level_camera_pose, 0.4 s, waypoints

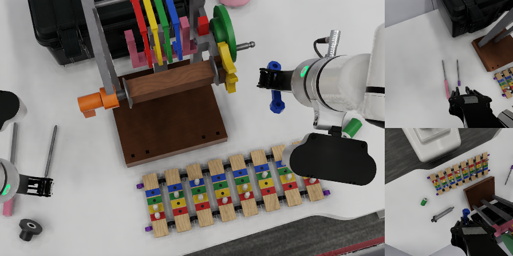R 122 675 311, -15 89 42, -98 -20 8, 10. L -240 763 180, 2 98 18, 100 0 -10, 28. Camera 822, 0 94 34, 100 0 0
R531669328485589542402480508010 L440691295502598518600500490028

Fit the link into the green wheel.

R531660331470593522416463539000 L440691295502598518600500490029
